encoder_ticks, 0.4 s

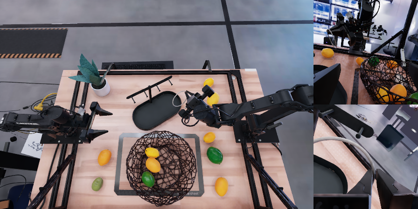R joints 3 81 41 2 60 1, 132 -130 198, 84 44 -31, 54 -66 52, 4. L joints -2 1 0 4 1 -12, -16 223 213, -7 -100 5, -98 8 19, 80. Camera -253 14 919, 41 0 -91, 0 -100 0
2088,2968,2511,2075,2730,2060,4,2021,2054,2049,2089,2063,1915,80

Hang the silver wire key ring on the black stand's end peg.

2070,2982,2490,2158,2728,2015,0,2021,2054,2049,2089,2063,1915,80
